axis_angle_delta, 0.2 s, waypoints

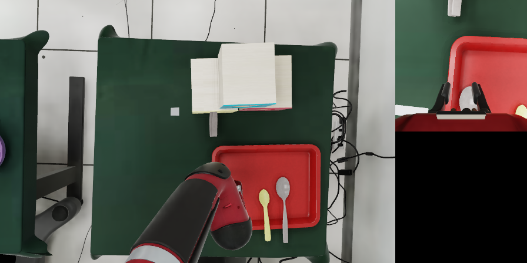R 511 -46 75, 28 0 -96, 5 -100 2, 32. Camera 666 35 1050, -2 -1 -100, -1 -100 1

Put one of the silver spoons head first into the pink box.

position: -7.0 -0.9 0.1; rotation: 0.37 0.05 -0.93 1.8; gripper: 3.3
